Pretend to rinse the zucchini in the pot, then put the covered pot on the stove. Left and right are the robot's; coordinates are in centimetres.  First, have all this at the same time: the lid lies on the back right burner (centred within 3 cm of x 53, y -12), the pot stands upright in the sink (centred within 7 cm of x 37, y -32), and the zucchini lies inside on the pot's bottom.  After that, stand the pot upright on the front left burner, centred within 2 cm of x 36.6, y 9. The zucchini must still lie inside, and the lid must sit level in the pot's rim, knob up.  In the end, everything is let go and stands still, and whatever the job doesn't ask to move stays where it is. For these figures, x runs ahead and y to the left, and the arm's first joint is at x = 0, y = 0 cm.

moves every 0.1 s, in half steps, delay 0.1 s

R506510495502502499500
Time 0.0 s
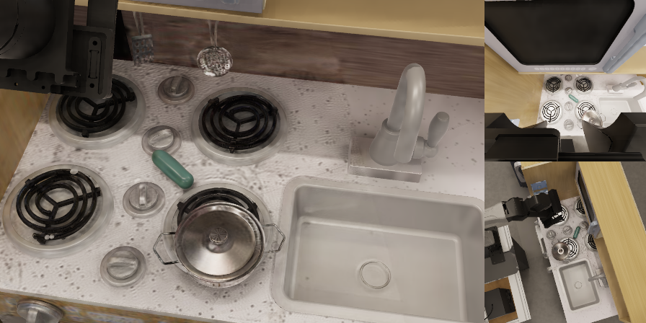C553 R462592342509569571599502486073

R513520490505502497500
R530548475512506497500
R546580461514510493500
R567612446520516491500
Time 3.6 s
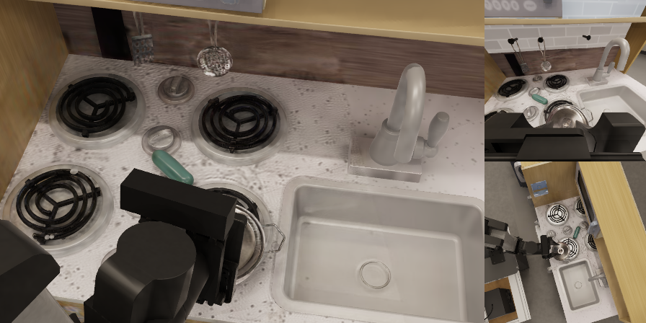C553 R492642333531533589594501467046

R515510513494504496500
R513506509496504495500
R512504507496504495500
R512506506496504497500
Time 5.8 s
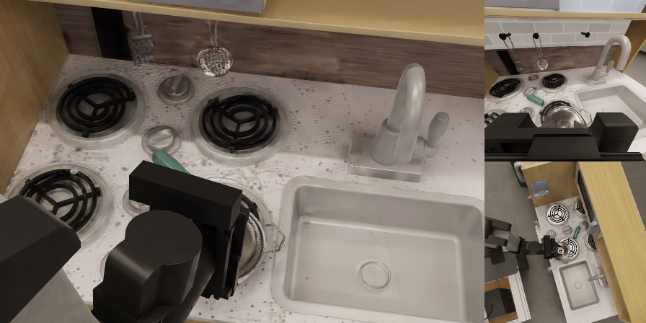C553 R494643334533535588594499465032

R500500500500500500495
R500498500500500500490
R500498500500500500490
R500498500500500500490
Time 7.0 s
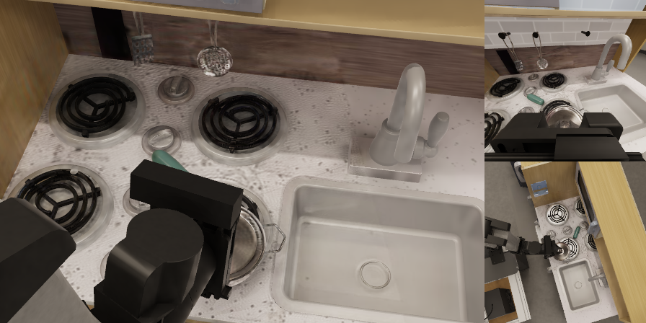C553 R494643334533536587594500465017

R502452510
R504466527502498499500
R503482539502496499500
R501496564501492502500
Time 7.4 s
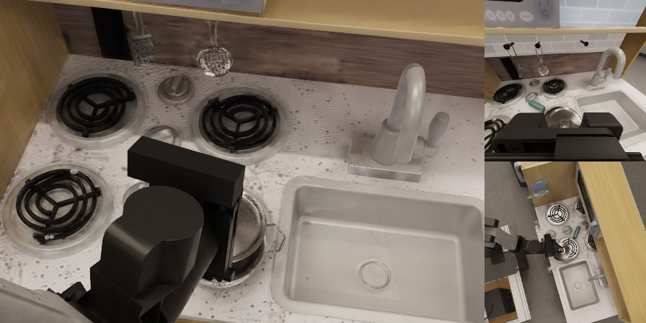C553 R495635339532533589594499467017

R505504582503490501500
R508506596503490501500
R509502600504492500500
R510502601506492499500
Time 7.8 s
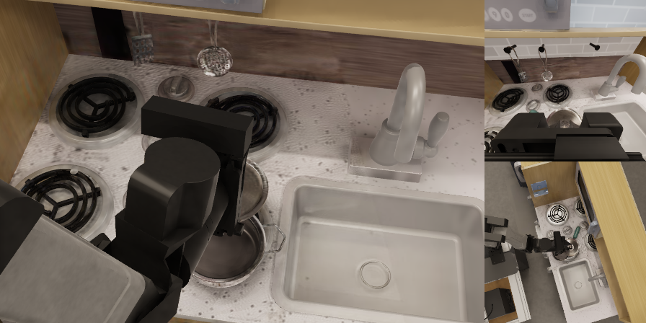C553 R496636352526533591596499473017

R510508601506494499500
R509526595
R508538591504500503500
R509546589
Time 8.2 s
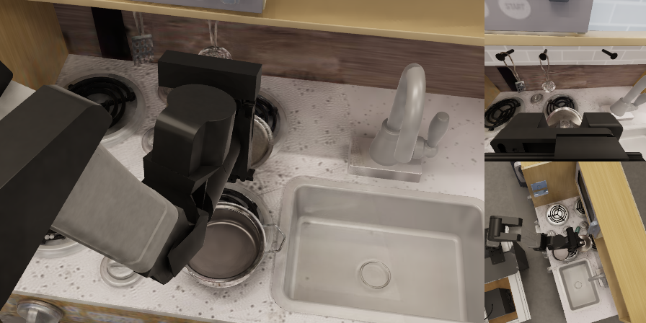C553 R498638368522532592597498477017

R510550586
R510546573504504503500
R508542560501504502500
R505536539499504503500
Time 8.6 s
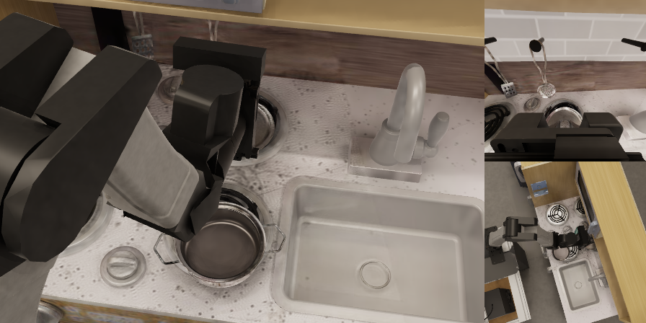C553 R499647380521533592598498478017

R503536525497504504500
R501534511495504504500
R497530504495504504500
R496524502
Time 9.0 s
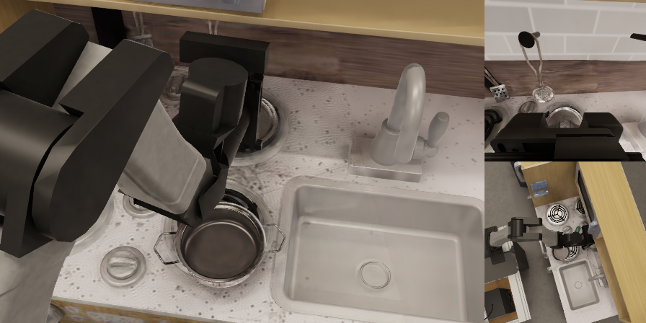C553 R500649383522535591597498477017

R496518502
R495516504
R495516504
R495514504
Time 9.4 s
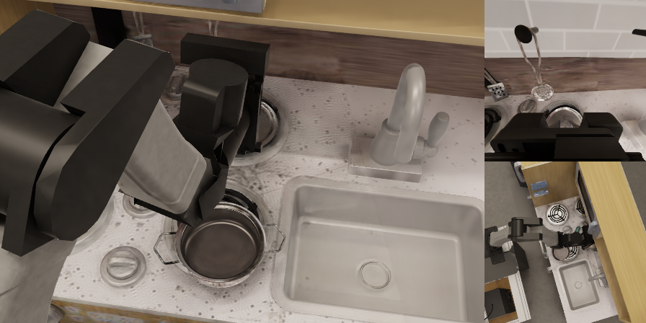C553 R500650383522536591597498477017

R497506504
R500506500
R499504498
R499504498
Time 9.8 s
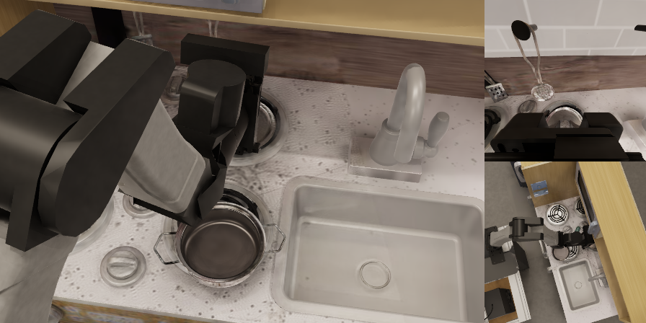C553 R500651383523535591597499476017

R499504498
R499504498
R498504496
R500504496
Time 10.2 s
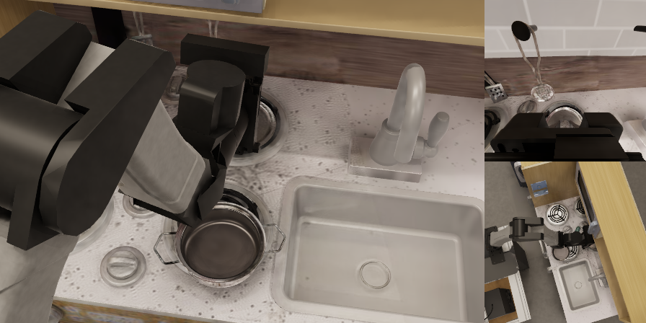C553 R500651383523535591597499476017

R498504496
R498504496
R498504496500500500521
R498504496500500500521
R498504496500500500514
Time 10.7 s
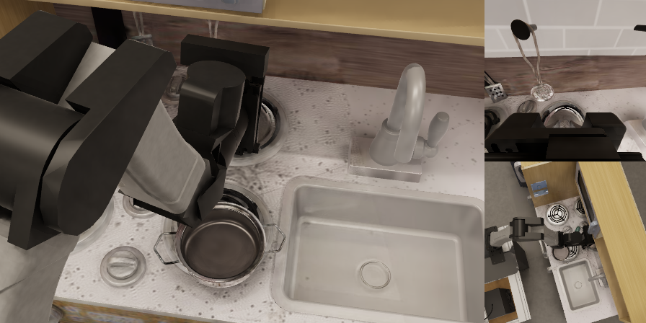C553 R500652383523535591597499476040

R499496498
R500492500
R501492502
R501492502
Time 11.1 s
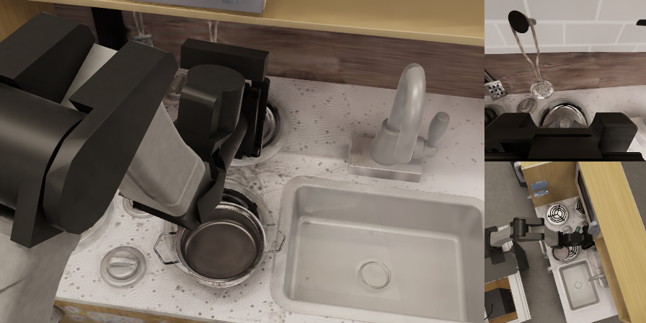C553 R499652383523536591597499476037

R501492502
R501480502
R501468502
R501460497
R500450496
R497448479
R495452465
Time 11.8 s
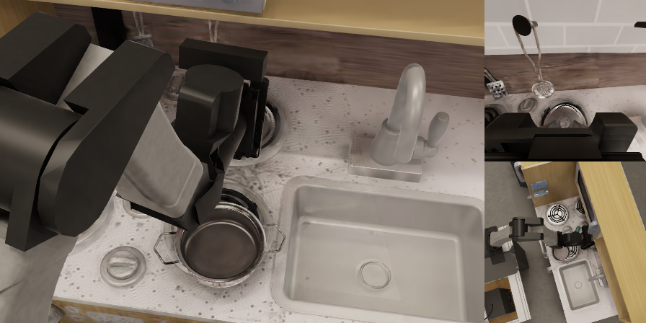C553 R499650382523535591597499476037

R484466443495486498500
R480472434491472495500
R477474447488456494505
R481478456486446493505
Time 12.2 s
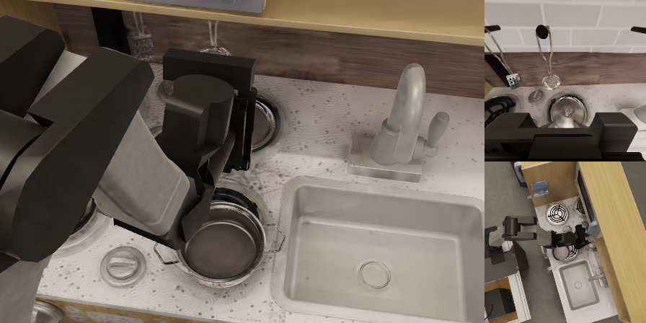C553 R495648372513539591599497487040

R478486464481438493507
R468494464477432493500
R464492466478428495506
R467484467481428493500
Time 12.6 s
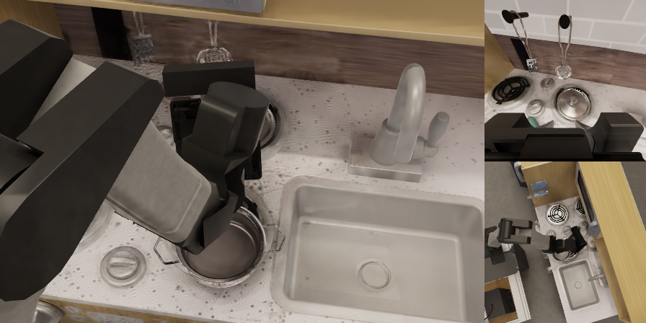C553 R492650367491549587599495512045

R468480464482428495505
R468482460480430496500
R464482457480430496506
R463488449479432499500
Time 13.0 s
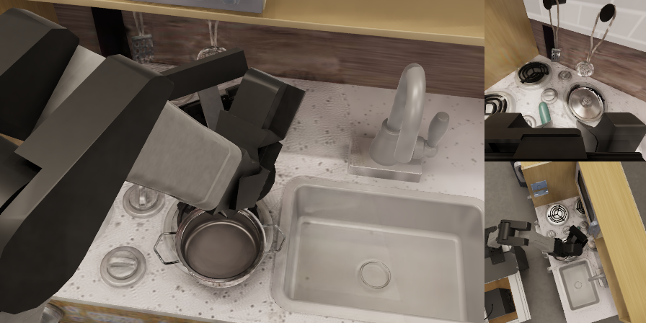C553 R489649365467557575589493544051

R464498446478440501500
R467508445478450506500
R474514450482468509500
R480512458485482511500
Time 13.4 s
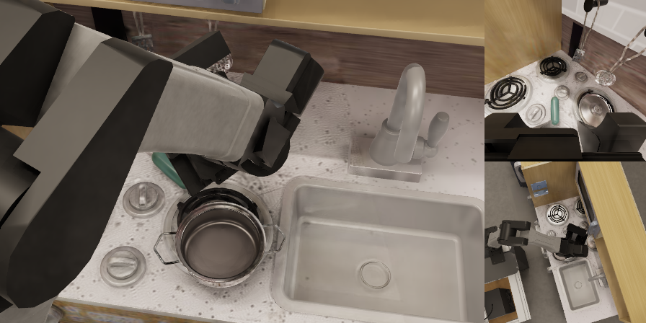C553 R485649360452564560575494566053

R489502472492490511500
R498494486497496508500
R504490494499498507500
R505490497501498506500
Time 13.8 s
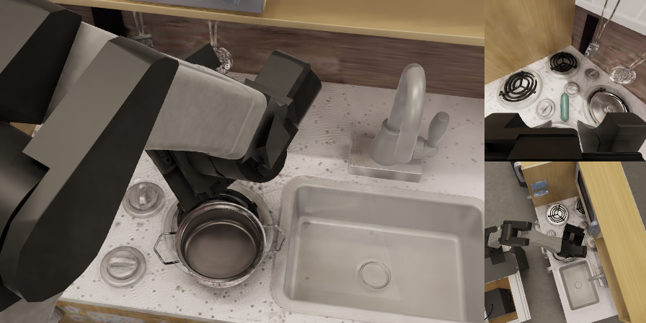C553 R483650357448565556572498569053

R505490497
R504494498
hold
hold
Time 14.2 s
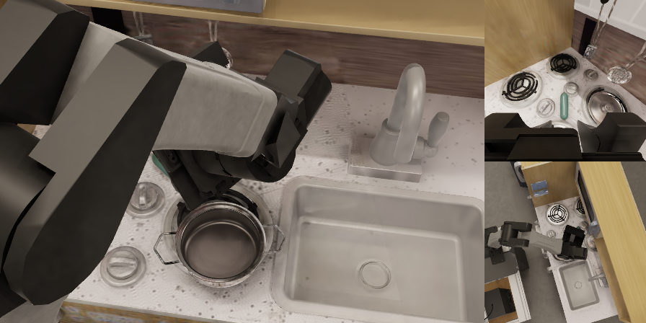C553 R483649357446563556572499570053

hold
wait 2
R495506509
R491512513
R480524523502502499495
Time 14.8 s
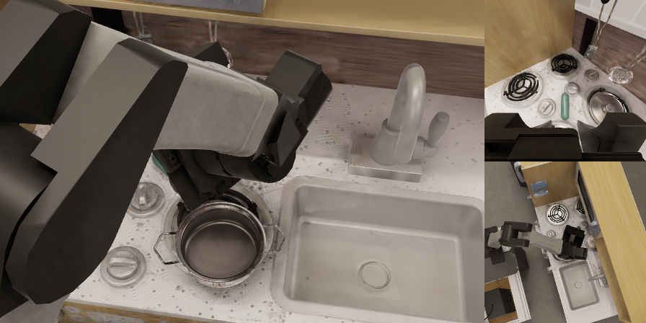C553 R483650357446563555572501570052

R474530534502502499495
R470532540504502498490
R466534536502502499494
R475530532504504498495
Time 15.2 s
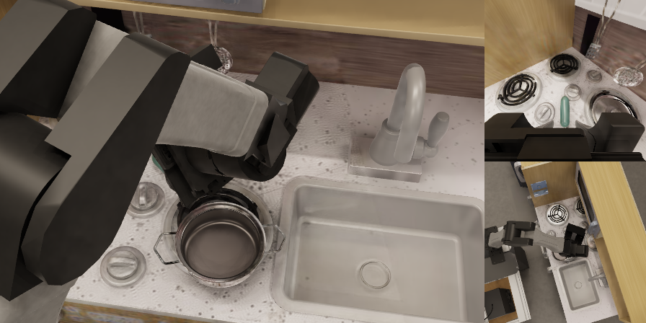C553 R479653361445562555571501570035

R482528526503504496500
R483526521503504496500
R482528517
R485524511
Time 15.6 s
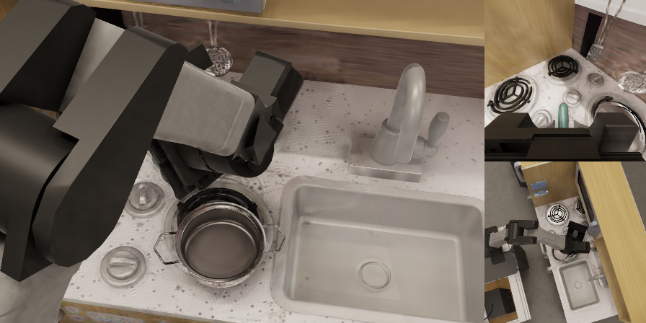C553 R477656364445561557572500570039

R490520507
R492516502498504496500
R493514499497504495500
R493514499497504495500
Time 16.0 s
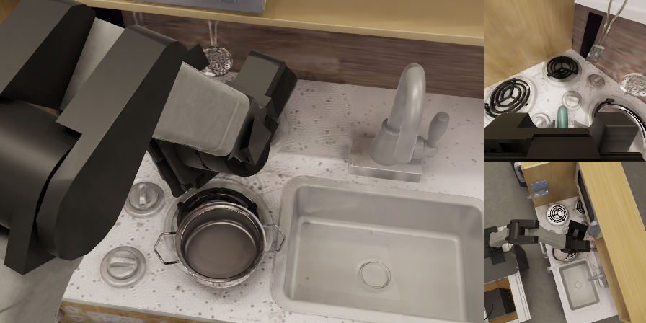C553 R477656365445561557572500570039

R492514497
R495510498
R499504503
R504498505
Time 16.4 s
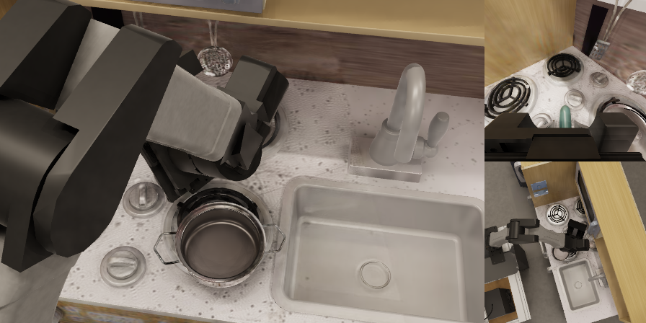C553 R476659365447563557573500569039

R504498503
hold
hold
R500498500500498500495
R500498500500498500495
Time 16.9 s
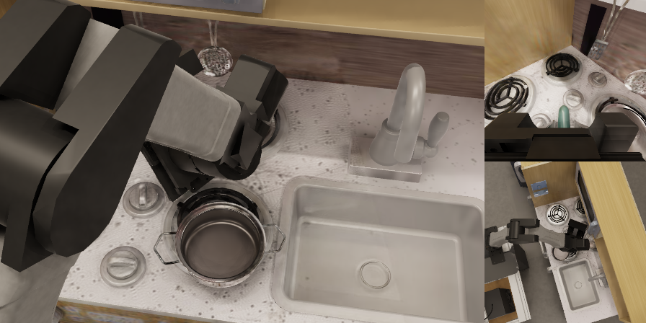C553 R476659365447563557573499568038

R500498500500498500490
R500498500500498500490
R500498500500500500490
R500498500500500500490
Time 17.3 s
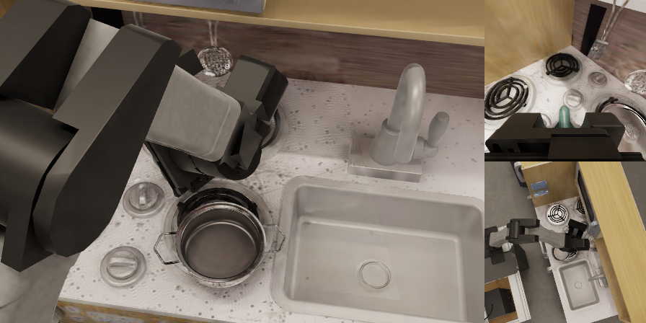C553 R476659365447563557573499568022

R500498500500500500495
R500498500500500500490
R500498500500500500495
R500498500500500500495
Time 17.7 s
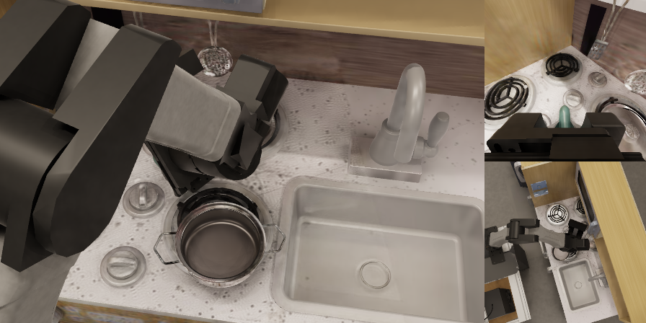C553 R476659365447563557573499568020

R502488490500500500495
R507478481500500500505
R513454456
R518430434
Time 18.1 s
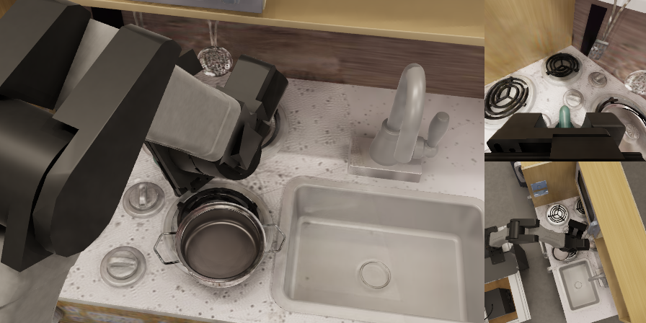C553 R476658364447563556572499569020

R527412421496520502500
R539410418492538502500
R535424419486552504500
R532440427483562506500
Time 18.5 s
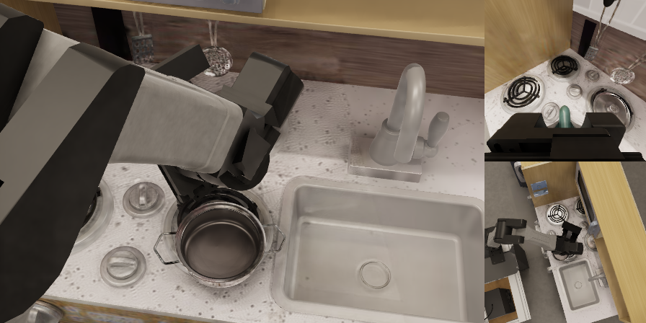C553 R480645353455564562580498560020

R531452434481568507500
R536458441483572506500
R543462455486576502500
R546466463489578501500
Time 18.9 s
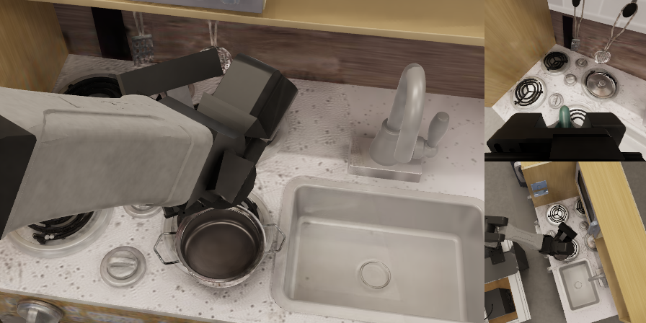C553 R483639343473571565594505533020

R543474469491580500500
R540480472493580499500
R536486478493580499500
R534488484495580498500
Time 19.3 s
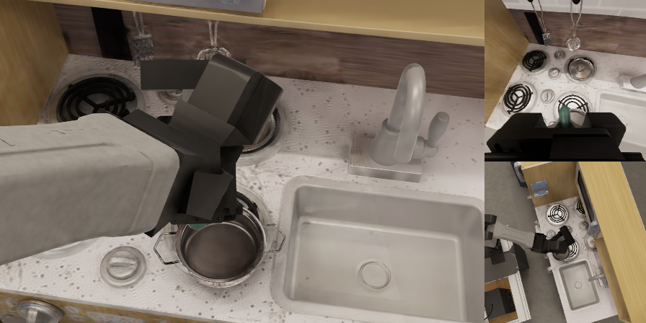C553 R488637337498577564600505497020

R527490487496578497500
R525492488498578496500
R526498485498578496500
R529502486499578494500
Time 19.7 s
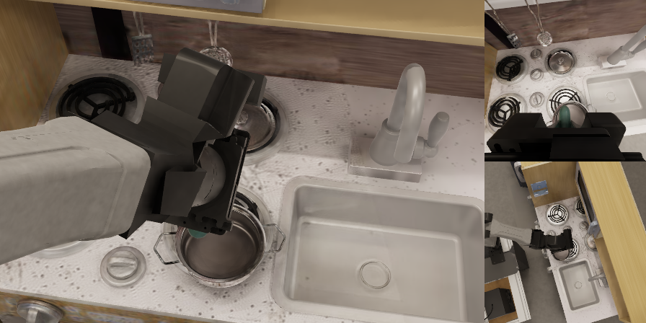C553 R491638335520580556593502464020

R524520489502560495500
R519540493505544496500
R514556496505528497500
R510566502504518500500
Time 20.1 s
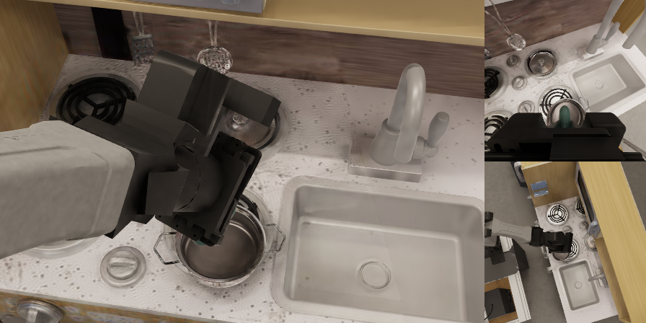C553 R493643333535581548582498443020

R506556508506510499500
R507544514508506498500
R506522517510504498500
R506510517510504498500
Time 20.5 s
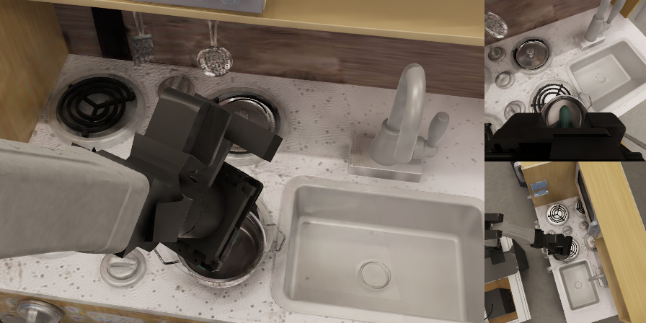C553 R493651332536581546581498441020

R504502514508504498500
R502504508506504499500
R500506504504504500500
R497506504
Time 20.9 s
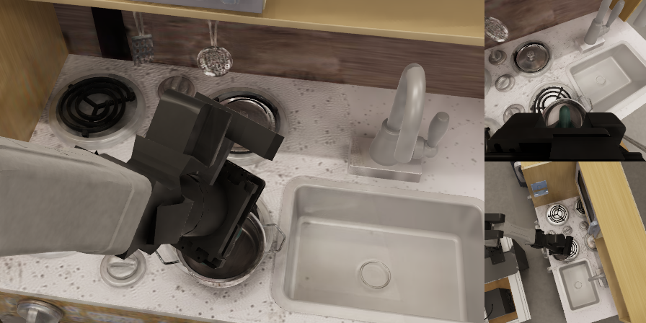C553 R494650333537580548581498441020

R498506501
R498506501
hold
hold
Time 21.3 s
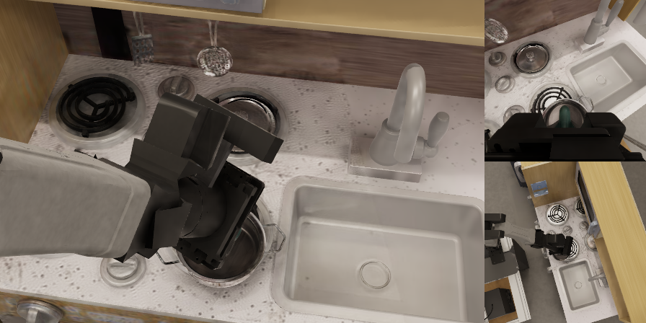C553 R494651334537579548580499440020

hold
hold
R499500498500500500514
R499500498500498500513
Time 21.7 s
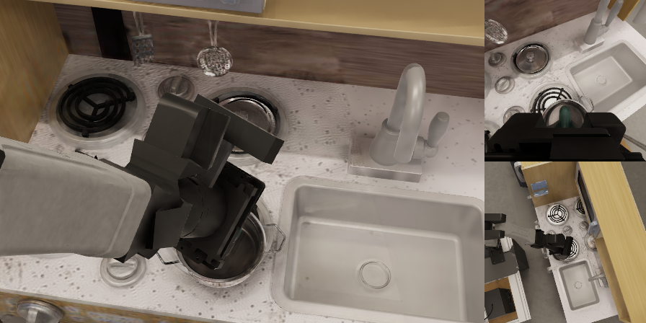C553 R494651334537579548580499440024

R499500498500498500509
hold
hold
hold
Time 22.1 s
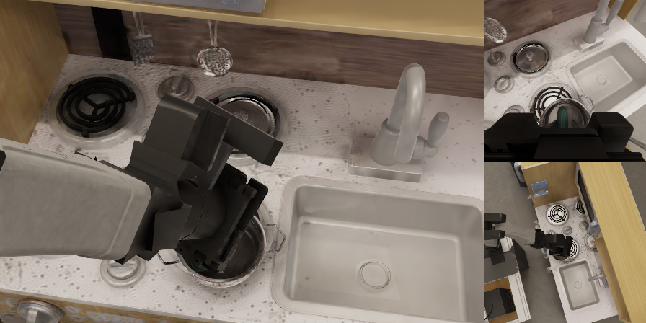C553 R494652333537579548580499440033

hold
R500486500
R500476500
R500450500
R500424500
R502414499498500501500
R505418502
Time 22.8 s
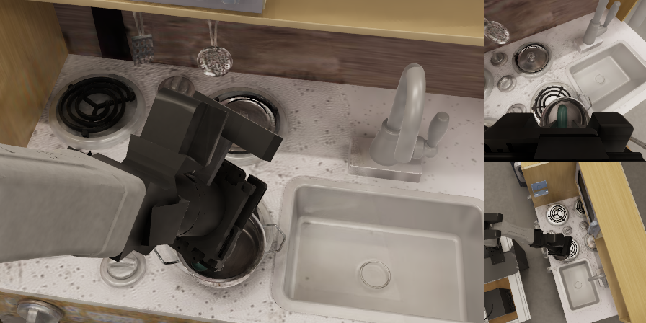C553 R494644334538578549580499439033

R512446483489500510500
R516474464477500517500
R527488445465500525500
R538496436459500530500
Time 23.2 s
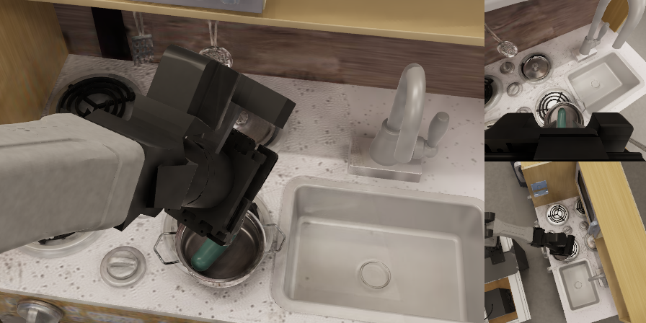C553 R498638333536581545579499438033

R527506436459498530500
R509512438464496530500
R487510453474494524500
R483504468482494517500
